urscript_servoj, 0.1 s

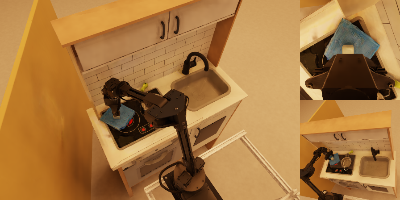R joints 17 21 7 0 59 -46, 344 102 130, 2 1 -100, 89 -46 2, 37. Camera -103 195 844, 49 -26 -83, -47 -88 0
servoj([0.2898, 0.3584, 0.1232, 0.0071, 1.0326, -0.8045])
rq_move(88)

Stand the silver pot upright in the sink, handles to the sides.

servoj([0.2288, 0.2638, 0.2389, -0.0210, 0.9944, -0.8395])
rq_move(82)
